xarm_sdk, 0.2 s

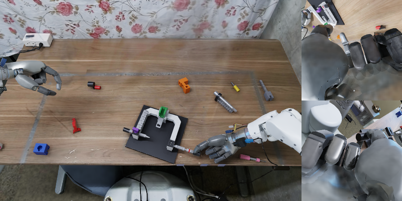R 322 -169 62, -41 91 -8, 3 10 99, 13, tips -47 -143 236, -47 -164 236, -18 -133 140, 0 -134 138, 15 -145 126. L 477 321 253, -37 -57 -73, 92 -15 -35, 21, tips -60 148 217, -60 177 217, -27 150 121, -12 153 121, 8 162 108. Camera 32 1 866, 55 -1 -84, -1 -100 0
right.set_servo_cartesian([321.8, -169.4, 62.3, 94.5, -3.7, -155.7])
right.set_gripper_position(117)
right.move_thumb(-47.0, -142.5, 235.8)
right.move_index(-46.6, -164.1, 235.5)
right.move_middle(-18.1, -133.4, 139.5)
right.move_ring(0.3, -133.8, 137.7)
right.move_little(15.0, -144.6, 125.8)
left.set_servo_cartesian([477.1, 321.2, 252.9, -154.1, 35.8, 96.9])
left.set_gripper_position(188)
left.move_thumb(-59.6, 148.4, 217.3)
left.move_index(-60.0, 177.4, 217.4)
left.move_middle(-27.4, 149.7, 120.9)
left.move_ring(-11.7, 152.8, 120.8)
left.move_little(7.7, 162.3, 108.2)

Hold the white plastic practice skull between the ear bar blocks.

right.set_servo_cartesian([323.8, -164.0, 62.5, 94.5, -3.5, -155.7])
right.set_gripper_position(0)
right.move_index(-46.5, -164.1, 235.5)
right.move_little(14.9, -144.7, 125.8)
left.set_servo_cartesian([476.9, 321.1, 252.7, -154.1, 35.7, 96.9])
left.set_gripper_position(210)
left.move_thumb(-59.3, 149.1, 217.0)
left.move_middle(-27.4, 149.8, 120.8)
left.move_ring(-11.7, 152.7, 120.9)
